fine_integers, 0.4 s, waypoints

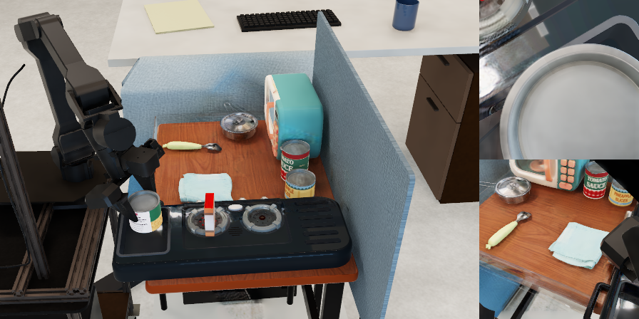R 175 -218 104, 38 -21 -90, -50 -86 -1, 60. Camera 304 -1073 820, 6 81 -58, 100 -7 0
17536,-21786,10398,28580,-7717,6577,5982

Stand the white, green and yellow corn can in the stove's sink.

17354,-21906,6489,28520,-7742,6550,4988
